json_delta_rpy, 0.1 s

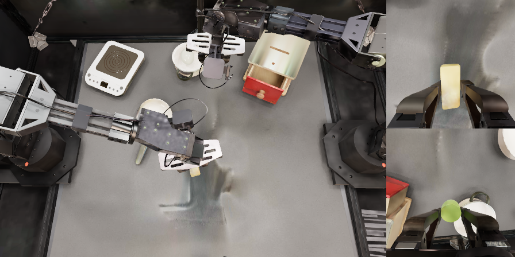R 239 -33 121, 4 6 -100, 5 100 7, 30. L -48 20 70, 6 -6 -100, 22 -97 7, 23. Camera -202 1 766, 35 3 -94, 1 -100 -3

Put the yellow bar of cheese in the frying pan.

{"right": {"position": {"x": 5.2, "y": 6.6, "z": -1.6}, "rotation": {"roll": 0.1, "pitch": -0.2, "yaw": 1.0}, "grip": 0.00}, "left": {"position": {"x": 6.0, "y": 9.0, "z": 1.4}, "rotation": {"roll": 0.0, "pitch": -0.4, "yaw": -1.8}, "grip": 0.00}}
